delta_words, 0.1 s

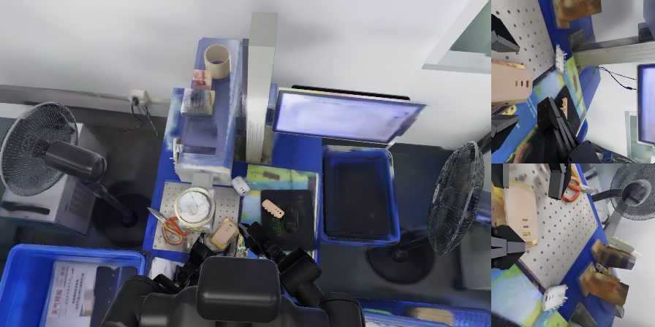R 0 1290 251, -58 57 58, 71 1 70, 0. L -79 1290 218, 56 38 74, 80 0 -60, 77. Camera 1362, 1 93 36, 100 -1 0

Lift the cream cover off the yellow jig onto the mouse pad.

R down 16 away 6 cw 1 L right 2 down 6 away 3 cw 1 close 1
